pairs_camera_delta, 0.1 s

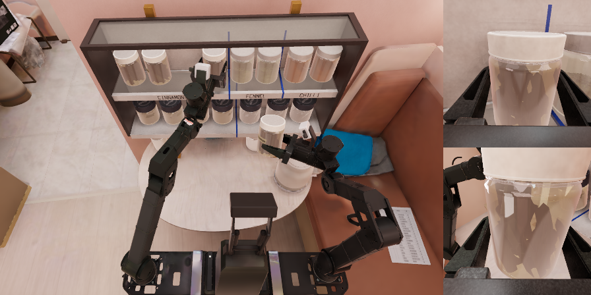R 154 -22 850, -90 -37 24, 41 -52 75, 79. L -25 -290 888, 25 -92 30, 96 21 -17, 79. Camera 1320, -3 -56 -82

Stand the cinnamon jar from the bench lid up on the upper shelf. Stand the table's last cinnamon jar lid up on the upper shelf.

R: position x=-12 y=+2 z=-1 rotation rx=-0.6 ry=-1.7 rz=-0.6 grip=-41 | L: position x=+0 y=+0 z=+0 rotation rx=+0.0 ry=+0.0 rz=-0.1 grip=-40
